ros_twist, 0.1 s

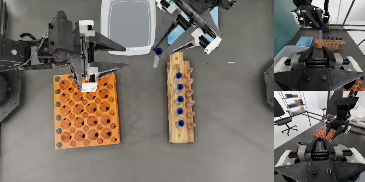R 43 -44 225, -65 71 -26, 74 67 0, 14. L 44 44 176, 8 -95 -30, -100 -9 -1, 32. Camera -137 -5 688, 19 2 -98, 0 -100 -3

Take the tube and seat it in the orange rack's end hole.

right_twist: {linear: {x: -0.008, y: 0.061, z: -0.010}, angular: {x: 0.00, y: 0.00, z: 0.00}}
right_gripper: {position: 0.000}
left_twist: {linear: {x: 0.002, y: 0.005, z: 0.001}, angular: {x: 0.00, y: 0.00, z: 0.00}}
left_gripper: {position: 0.032}
